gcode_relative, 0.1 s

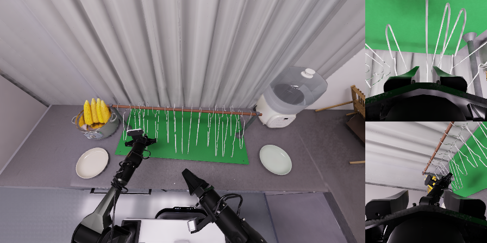R 219 -30 417, 75 62 -21, -1 -31 -95, 60. L 470 225 194, 79 11 -60, -13 99 0, 21. Camera 150 -9 865, 53 0 -85, 0 -100 0

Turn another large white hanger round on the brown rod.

T1 G91 G1 X0.0 Y0.0 Z0.0 A0.0 B0.0 C0.0 S60.1
T2 G91 G1 X1.2 Y0.1 Z-2.5 A0.0 B0.0 C0.0 S21.0
